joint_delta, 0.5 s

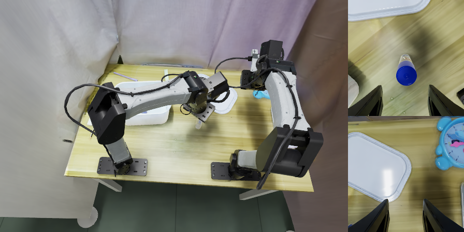R joints -6 74 67 -54 -2 -3, 312 -260 196, 48 -2 -88, -5 -100 0, 41. L joints -61 94 79 -59 -6 -22, 192 -70 152, 22 -18 -96, -61 -80 1, 53. Camera -187 26 833, 47 1 -88, 4 -100 2

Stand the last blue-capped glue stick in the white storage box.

R500500500500500500501 L490501501498489490501
